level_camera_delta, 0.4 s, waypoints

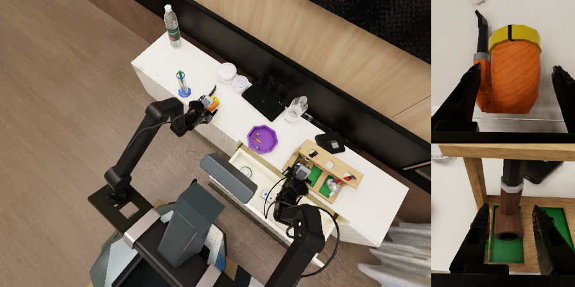R 364 890 207, 57 26 78, 81 -1 -59, 38. L -25 952 531, 47 48 74, 77 20 -61, 72. Camera 1140, 0 94 33, 100 0 0

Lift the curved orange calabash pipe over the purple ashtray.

R500500500500500500499 L504506508500499500445
